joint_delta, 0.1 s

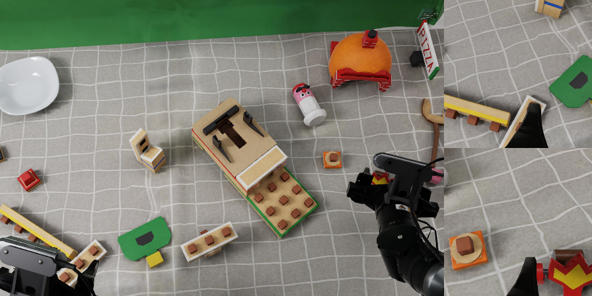R joints 20 93 -37 85 -27 -55, 369 -269 64, 69 -23 -68, -32 -95 0, 70. L joints 2 48 -33 -25 39 36, 242 249 168, 65 -24 -72, -34 -94 0, 57. Camera 94 41 929, 38 -3 -92, -7 -100 0

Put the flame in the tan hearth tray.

R500501500500500501499 L500500500500500500501
